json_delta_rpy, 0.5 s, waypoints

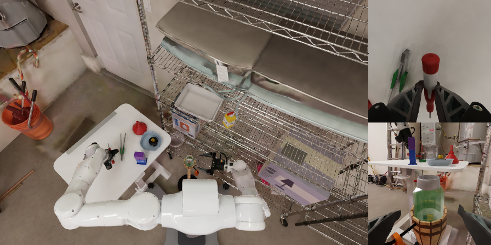R 358 -47 -61, 19 98 -12, 98 -19 0, 87. L 361 516 32, 31 2 -95, -44 89 -12, 18. Camera -100 42 1297, 49 1 -87, 1 -100 -1

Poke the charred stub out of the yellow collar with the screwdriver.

{"right": {"position": {"x": 0.0, "y": 0.0, "z": -0.1}}, "left": {"position": {"x": 42.4, "y": -78.8, "z": 46.4}, "rotation": {"roll": -22.2, "pitch": 14.3, "yaw": 17.6}, "grip": 0.00}}
